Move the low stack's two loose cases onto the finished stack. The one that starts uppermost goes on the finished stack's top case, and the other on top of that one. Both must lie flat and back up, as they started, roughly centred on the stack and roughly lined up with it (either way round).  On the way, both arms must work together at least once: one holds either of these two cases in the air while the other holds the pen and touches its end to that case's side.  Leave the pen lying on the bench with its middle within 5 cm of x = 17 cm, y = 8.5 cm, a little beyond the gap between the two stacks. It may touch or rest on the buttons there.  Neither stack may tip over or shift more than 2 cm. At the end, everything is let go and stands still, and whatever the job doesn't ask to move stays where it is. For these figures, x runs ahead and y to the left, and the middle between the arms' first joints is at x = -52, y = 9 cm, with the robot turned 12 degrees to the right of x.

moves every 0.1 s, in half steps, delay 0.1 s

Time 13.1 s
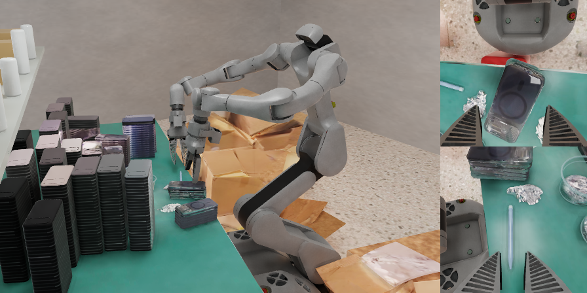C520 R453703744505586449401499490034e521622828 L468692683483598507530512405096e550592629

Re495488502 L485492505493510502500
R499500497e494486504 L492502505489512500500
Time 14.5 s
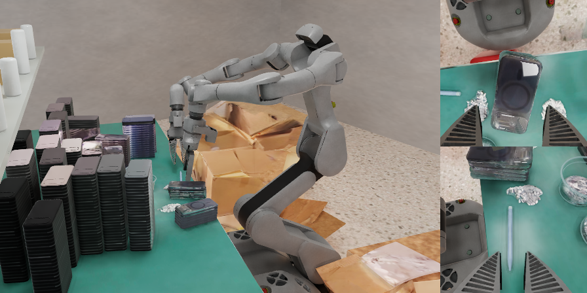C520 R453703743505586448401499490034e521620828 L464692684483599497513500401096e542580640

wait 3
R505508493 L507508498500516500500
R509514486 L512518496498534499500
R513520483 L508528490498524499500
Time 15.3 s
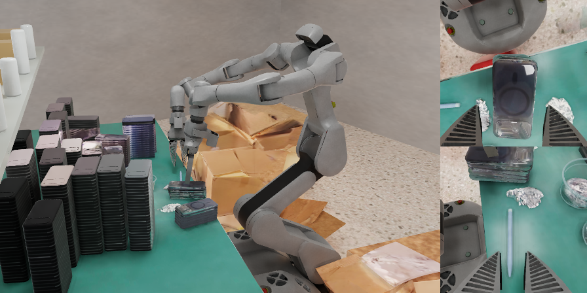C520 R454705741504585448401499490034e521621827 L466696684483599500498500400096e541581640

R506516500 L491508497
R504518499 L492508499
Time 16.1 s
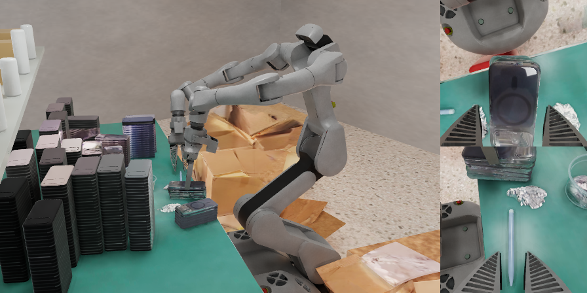C520 R454709738504585448401499490034e520623825 L465701684483599500498500400096e540582642

R504514499e496496499 L496510499
R494496500 L499504497
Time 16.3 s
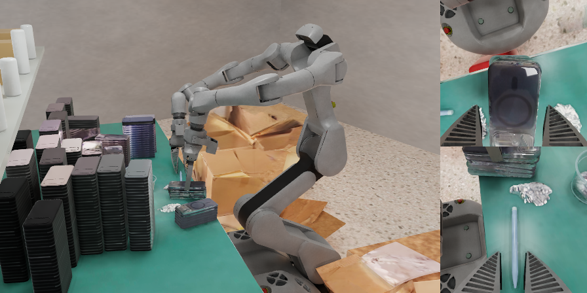C520 R456712738505586448401500490034e520624825 L465702684483599500498500400096e540582642

R494496500
hold
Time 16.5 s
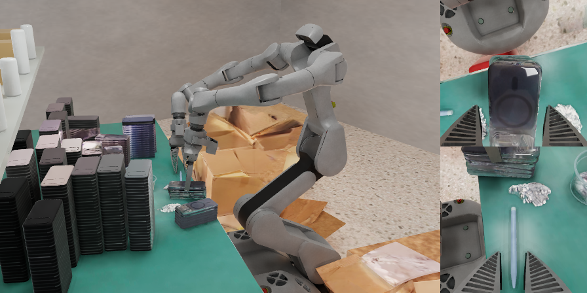C520 R455712738505586448401500490034e520623825 L465702684483599500499500400096e540582642

hold
hold
R499502497 L498502499497500501467
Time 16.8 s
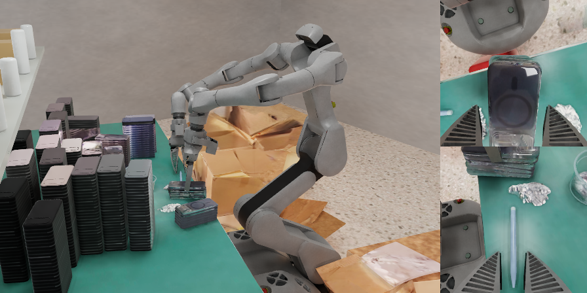C520 R455712738505586448401499490034e520623825 L465702684483599500499500400096e540582642

R499506496 L500502500498500499467
R500508494500498500495 L500500500500500500485
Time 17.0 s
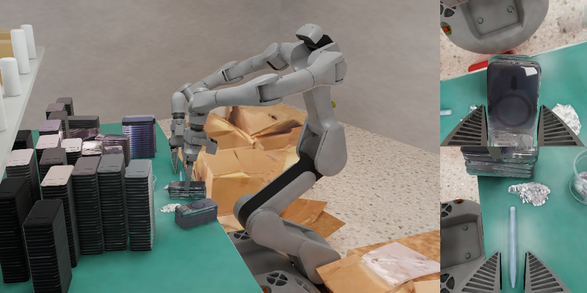C520 R455712738505586448401499490034e520623825 L464703684483599500499499400075e540582642

R501510496500498500495 L501500498500500500492
R503508499500498500467 L501500498500500500492
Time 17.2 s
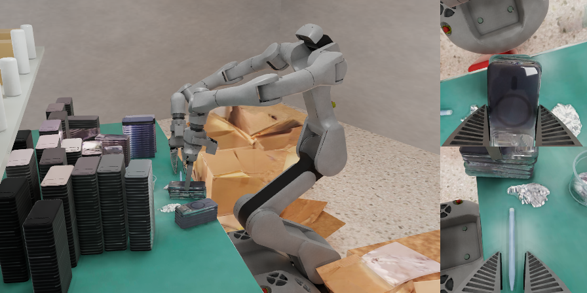C520 R455712737505585448401499490032e520624825 L464703684483599500499499400072e540582643

R502504501501500498470 L500500500500500500492
R504504501503500499489
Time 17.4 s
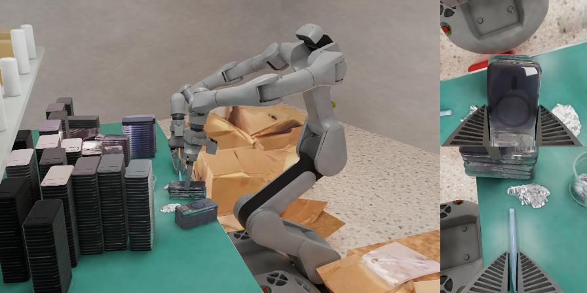C520 R455712737505585448401499490009e520624824 L465703684483599500499499400072e540582642

R504504501503500499493
R503504503502500501493
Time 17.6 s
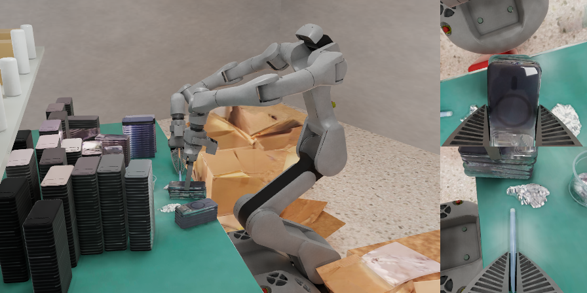C520 R455712737505585448401499490007e520624824 L465703684483599500499499400072e540582642

R503504503500500500493
R503504503
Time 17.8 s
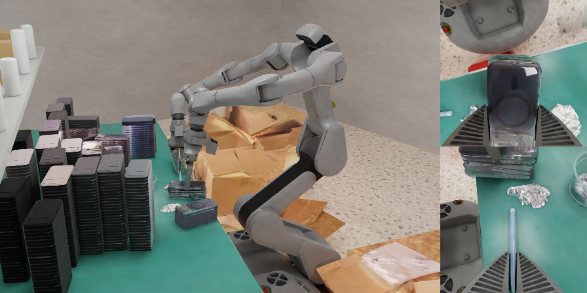C520 R455712736505585448401499489007e520624824 L465703684483599500499499400072e540582642

R501504503
R502486501 L500484500
R503470499 L500468500
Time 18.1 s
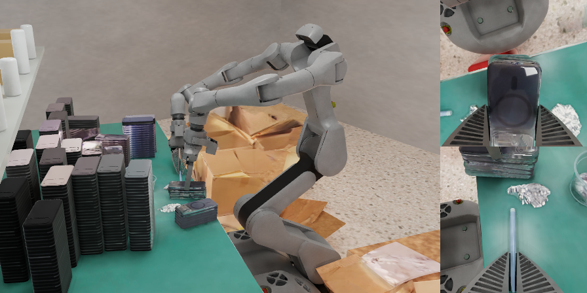C520 R455712737505585448401499489007e520624824 L465703684483599499499499400072e540582642

R502444490 L496460499500488500490
R498424482500502500493 L491460497500474500490
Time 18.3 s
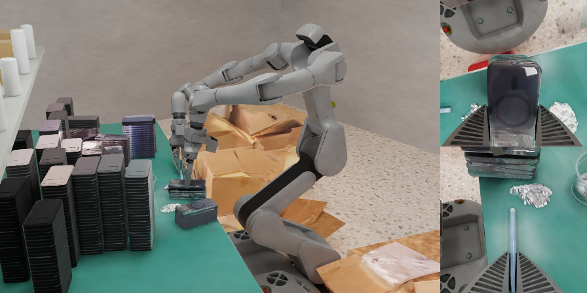C520 R456710737505586449401500489007e520623825 L465700683483599499500499400072e540581642

R497438484 L488470498501476503490
R502444471 L480476491501478503490e497472509
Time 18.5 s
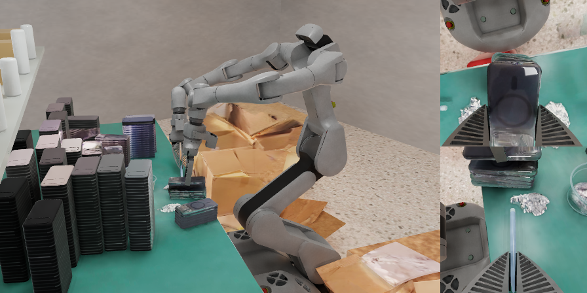C520 R456704735505586449400500490007e519621826 L464696683483599497509499400072e541580642

R509442459 L472476483500474500490e491466520
R508442454497502501493 L459468483499474502490
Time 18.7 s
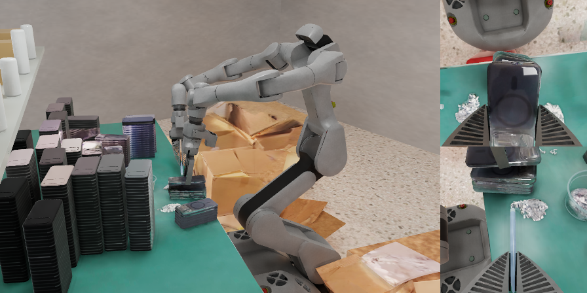C520 R457700733505586449400500491007e518620825 L463695681484599496517499401072e540578642

R508458454 L471478487499476502490
R506472455 L484490492501478503490
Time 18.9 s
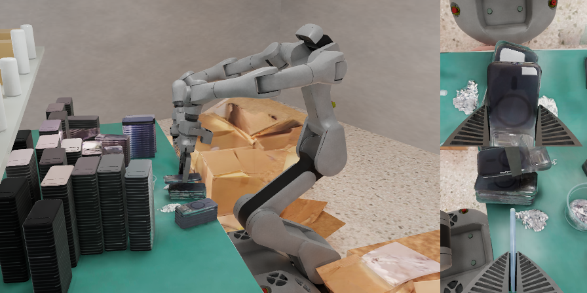C520 R458695729505586449400500491007e516619824 L460693679484599494526498403072e539576644

R504476459 L488494498501482503490e495478513
R504478465 L494496500500486500490e493472519
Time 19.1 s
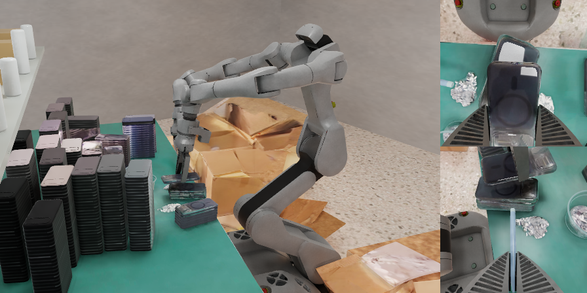C520 R459693725505586449400500491007e515619823 L459693678484599493533498405072e539575645

R503482474 L482486502501490503490
R502486477 L487490502501494503490
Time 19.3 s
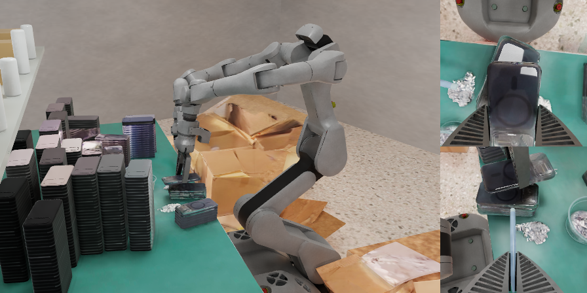C520 R460692723504586449400500491007e514619821 L459692678485599492536498407072e538573647

R501490479 L496496501
R501490481 L499496504e497476514
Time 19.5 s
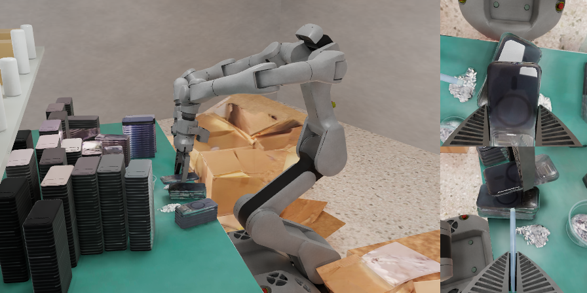C520 R460692721504586449400500491007e514620820 L458692677484598492538498407072e538573647

R502492484 L499496504e496472516
R502492484 L489486507
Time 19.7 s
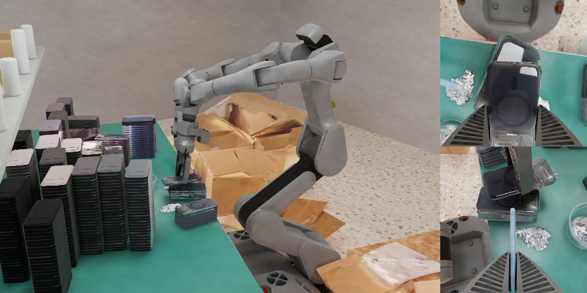C520 R461691720504586449400500492007e514620820 L458692677485599492538498408072e538572648

R502494484
R500494487 L501504498
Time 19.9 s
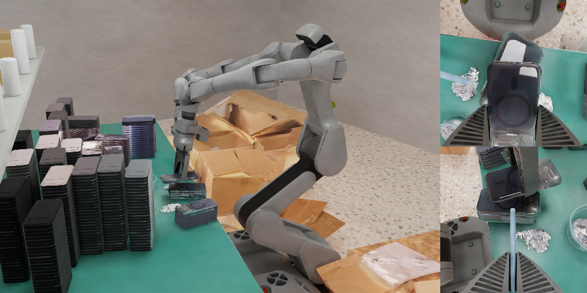C520 R461691719504586449400500492007e513620819 L457691678484598492538499408072e538570649

R501494492 L503504499
R499494496 Le498484510
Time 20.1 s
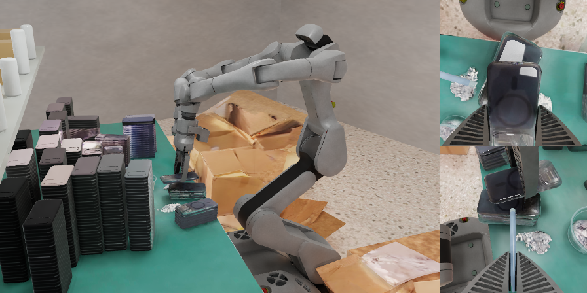C520 R461691718504586449400500491007e513620818 L458692678484598492538498408072e538570649

R497494497 Le498486510
R497494497 L496494501
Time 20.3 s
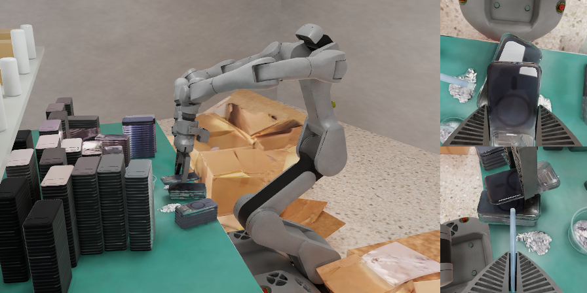C520 R461691718504586449400500491007e513620818 L458692678485598492538498408072e538569649

R497494497
R499496497
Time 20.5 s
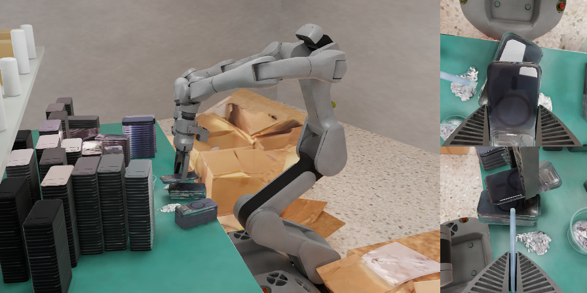C520 R461691718504586449400500491007e513620818 L457691678484598492538499408072e538569650

hold
hold
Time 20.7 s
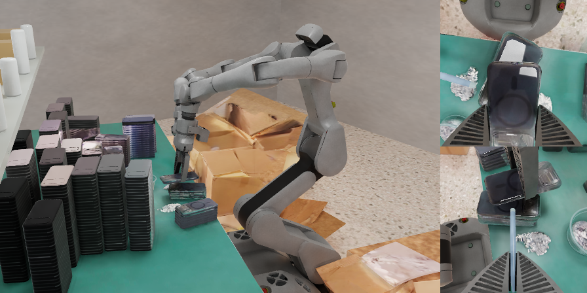C520 R461690717504586449400500491007e513620818 L457691678484598492538499408072e538569650

hold
hold
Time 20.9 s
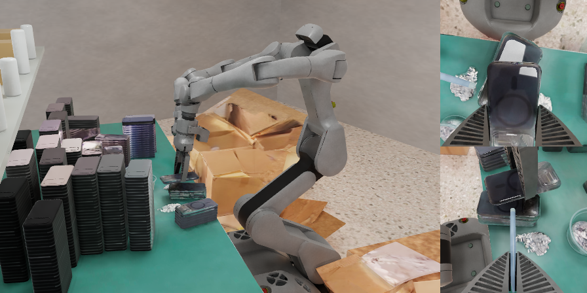C520 R461690717504586448400500491007e513620818 L458691678484598492538499408072e538568650

hold
R503500492
R505500487
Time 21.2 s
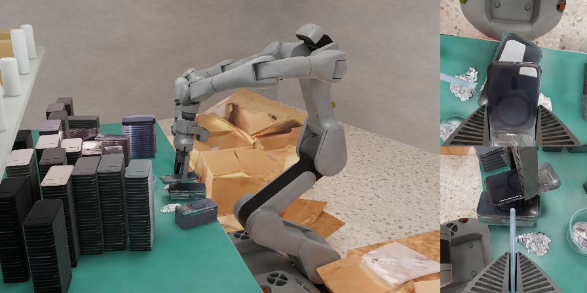C520 R461690717504586448400500492007e513620818 L458691678484598492538499408072e538568650

R507500486
R505500491
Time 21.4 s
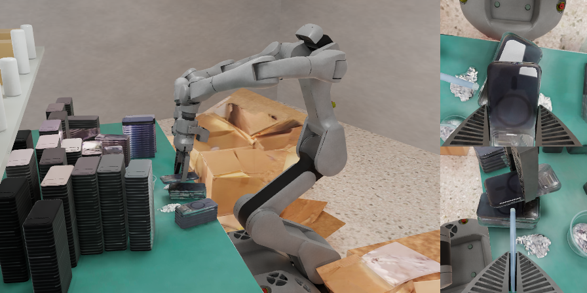C520 R461690716504586448400499492007e513620818 L458691678484598492538499408072e538568650

R505502493
R505502491
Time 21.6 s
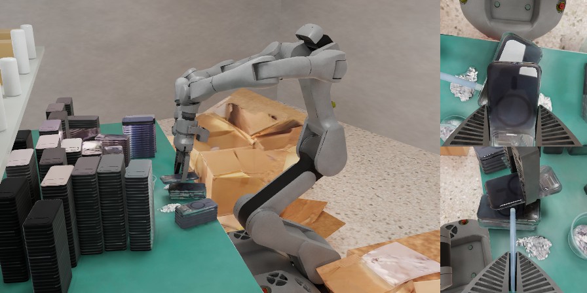C520 R462690715504585448400499492007e512621817 L458691678484598492538499408072e538568650

R507502492
R507500492
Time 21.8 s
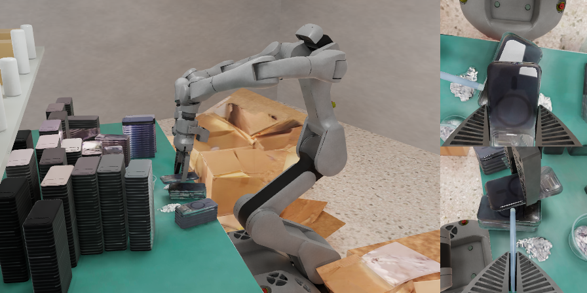C520 R462690714504586448400499492007e512621817 L458691678484598492538499408072e538568650

R505502493
R504502495
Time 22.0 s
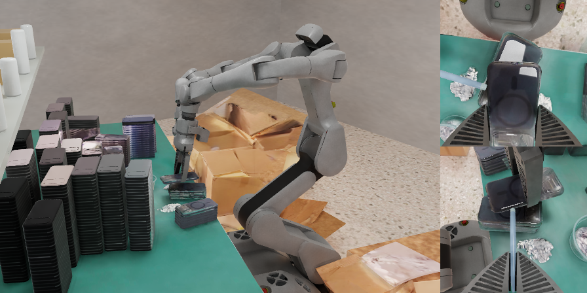C520 R463690713504586448400499492007e512621816 L458691678484598492538499408072e538568650

hold
hold
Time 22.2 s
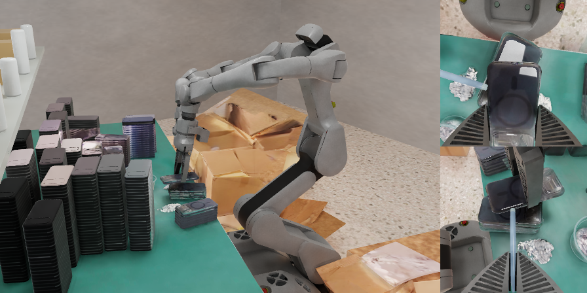C520 R463690713504586448400500492007e512621816 L458692677484598492538498408072e538568650

hold
R495500513 L512496474500496500490
R486498527 L522492446500492500490
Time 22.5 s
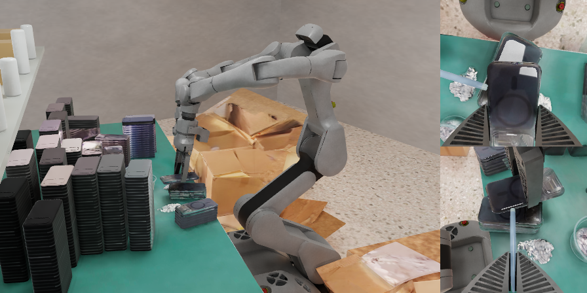C520 R463690713504586448400499492007e512621816 L458691677484598492539499408072e538568649

R480498542 L526492429500490500490
R476498547 L528492425500490500490
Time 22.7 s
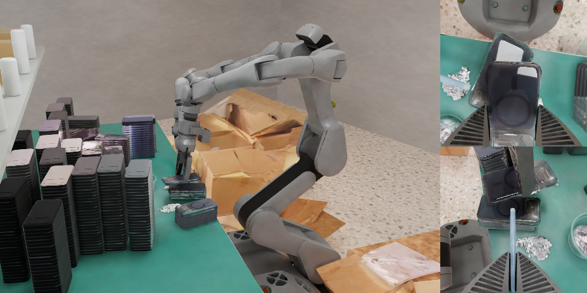C520 R461690716504585448400499491007e512620818 L461691672485598492541499409072e540567645

R474496548 L528492425500492500490
R481498534 L517494449
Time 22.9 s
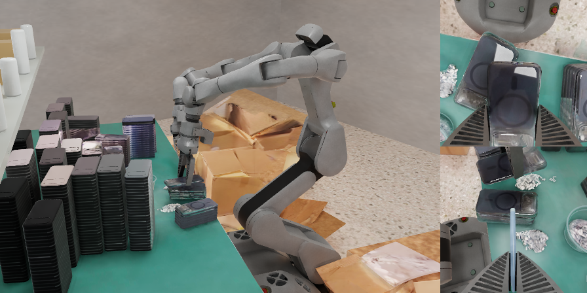C520 R459690720504585448400500491007e513619820 L464690665485599492544499410072e543566640

R482496532 L517496449500496500490
R481496535 L525498439500496500490e526482469
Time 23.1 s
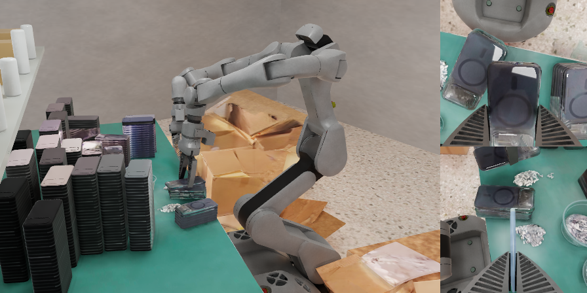C520 R458690723505585448400500491007e514618821 L465690660485599492546499411072e546565636

R476496542 L530498424500494500490e533482463
R483496530 L517494453
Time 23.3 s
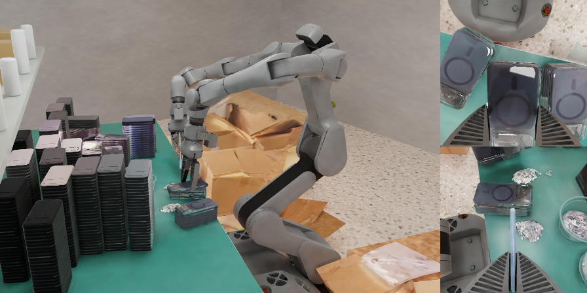C520 R456689726505585448400500491007e514617822 L468690654486599492547499412072e548563633

R486498520 L518500451497496501490
R489498517 L526506439498496499490
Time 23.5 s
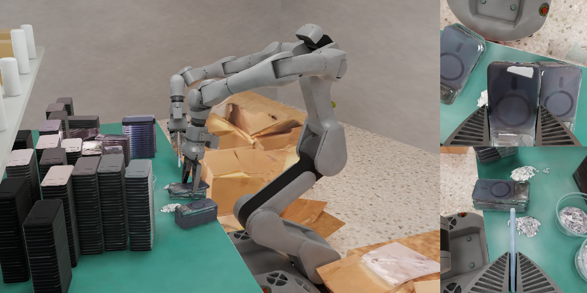C520 R455689729504585448400500492007e514617823 L470690649485599491549500413072e551562630

R489496519 L527506431500494500490
R490496516 L520504450
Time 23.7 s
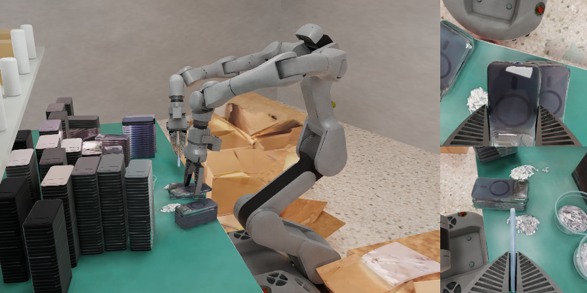C520 R454689730505585448400500491007e515617824 L472690643486599491551499414072e553562628

R492498510e499486508 L518510462
R496498505e497484508 L517516466
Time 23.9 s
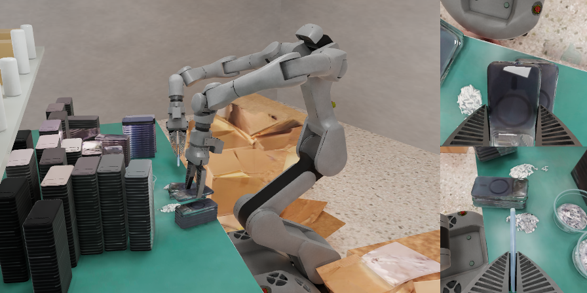C520 R454690731505586449400501491007e514616824 L474691638485598491552500414072e556562625

R492492504 L516516468
R493494502 L514514473
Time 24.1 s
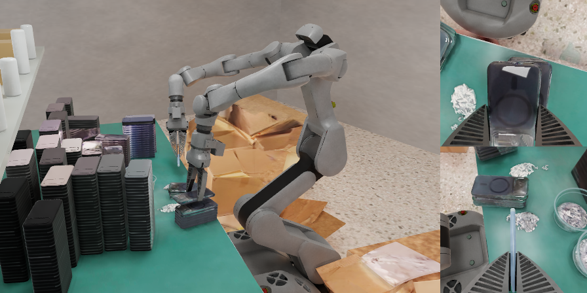C520 R453689732504586448400500492007e514615825 L475692635485598491551500414072e557563624

L513514477
L509510480
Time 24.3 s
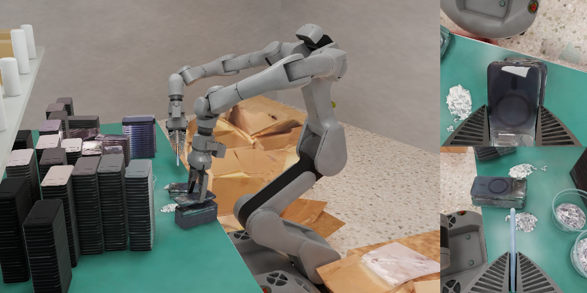C520 R453689731504586448400500492007e514614825 L476693634485598491551500414072e557563623

L507512486
L506514489
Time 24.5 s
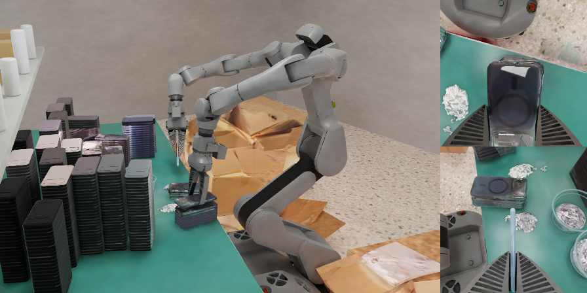C520 R453689731504586448400500491007e514614825 L476694633485598491551500414072e558564623

L506514489
L506514489
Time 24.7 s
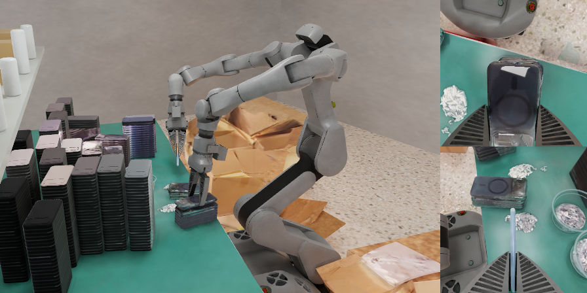C520 R453689731504586448400500491007e514614825 L477695632485599491551500414072e558564623

L506514489
L505514491
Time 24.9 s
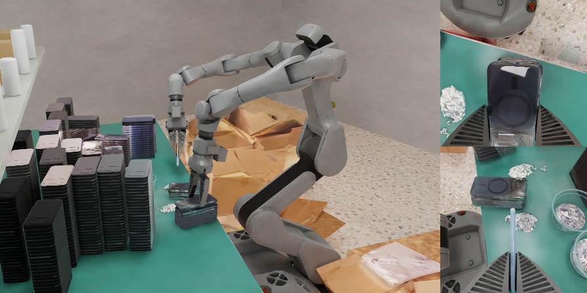C520 R453689731504586448400500491007e514614825 L477696632485599491551500414072e558565623

Re498488506 L505508493
Re498490506 L505504493
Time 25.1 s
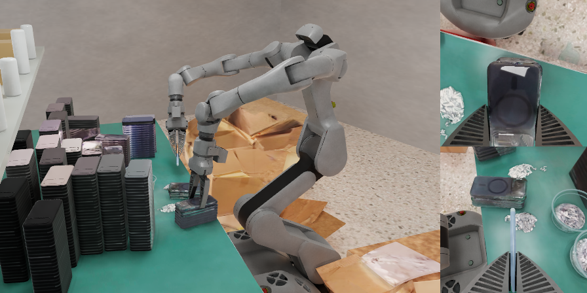C520 R454690732505586449400501491007e514614825 L477697631485599491551500414072e558565623

R492490497 L502504494
R499496497 L502504494
